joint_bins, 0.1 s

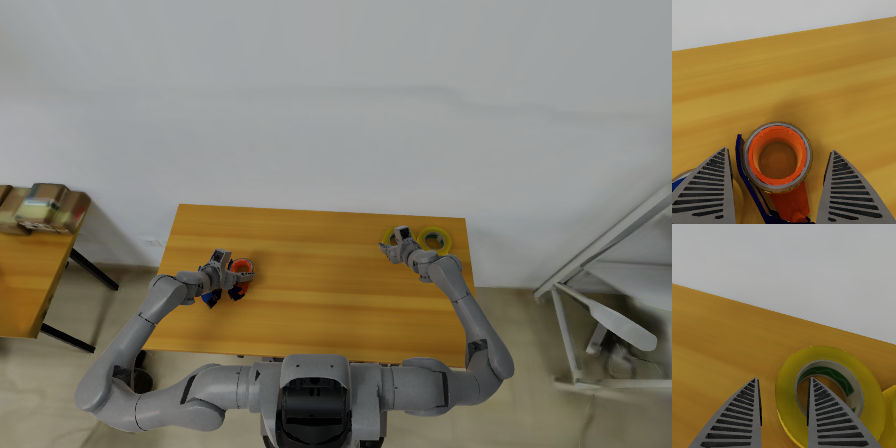R joints -62 -53 -9 -117 73 -63 -20, 581 -240 71, 63 22 -75, 33 -94 -1, 55. L joints 99 70 -22 -126 -82 59 12, 465 314 68, 53 -21 -82, -36 -93 1, 112. Camera -127 -32 1378, 52 0 -86, 1 -100 1

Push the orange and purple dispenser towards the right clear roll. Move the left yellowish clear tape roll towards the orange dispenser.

128 128 126 129 126 130 130 117 125 129 134 130 129 125 128 238
